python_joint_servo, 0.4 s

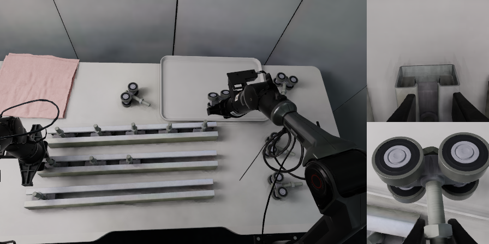R joints 15 111 -73 2 39 1, 412 -189 96, 29 12 -95, 22 -97 -6, 17. L joints 9 99 -46 -1 42 -82, 264 348 54, 0 0 -100, 100 2 0, 30. Camera 28 22 843, 42 -9 -90, -3 -100 9
right.servo_j([0.267, 1.929, -1.271, 0.041, 0.684, 0.024])
right.gripper.move(0.017)
left.servo_j([0.156, 1.731, -0.806, -0.013, 0.734, -1.430])
left.gripper.move(0.030)

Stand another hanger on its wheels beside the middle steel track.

right.servo_j([0.324, 1.771, -1.134, 0.003, 0.826, 0.234])
right.gripper.move(0.000)
left.servo_j([0.159, 1.765, -0.796, -0.019, 0.718, -1.425])
